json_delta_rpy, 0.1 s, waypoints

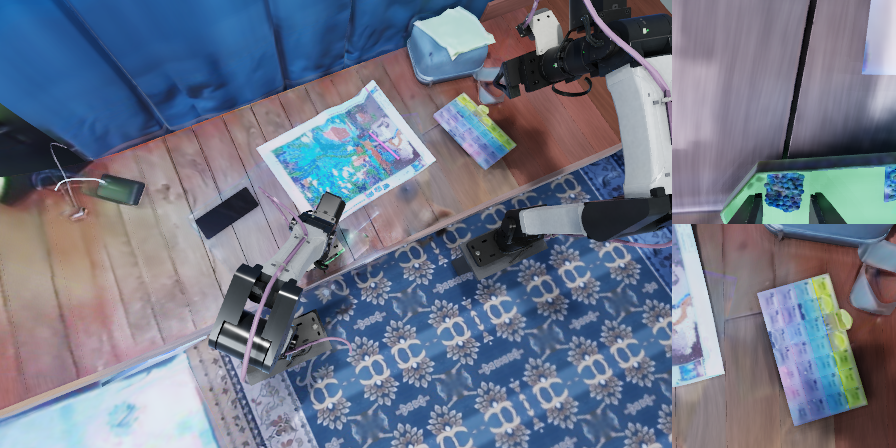R 282 -359 313, 49 -2 -87, -3 -100 1, 90. L 157 144 19, -1 0 -100, 17 -99 0, 18. Camera -13 179 931, 24 -11 -96, -40 -92 1

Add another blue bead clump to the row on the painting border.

{"right": {"position": {"x": -0.1, "y": 0.1, "z": 0.0}}, "left": {"position": {"x": 0.3, "y": -0.2, "z": -4.6}, "grip": 0.19}}
